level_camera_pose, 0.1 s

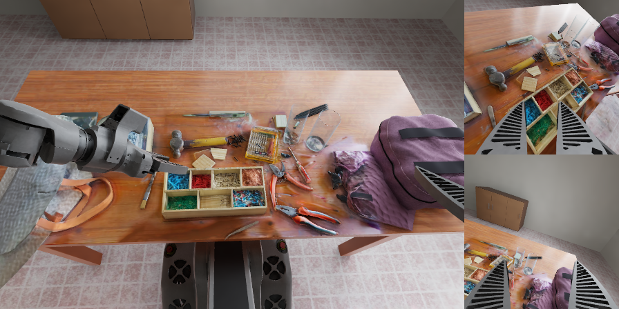R 348 300 174, -4 39 92, 95 -28 16, 119. L -134 574 314, 49 82 30, 79 -28 -55, 62. Camera 742, 3 85 52, 100 -3 0
R587575293496539592595472516119 L467644328549582530579472445062

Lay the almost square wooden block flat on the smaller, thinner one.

L470647334542587527580478444063
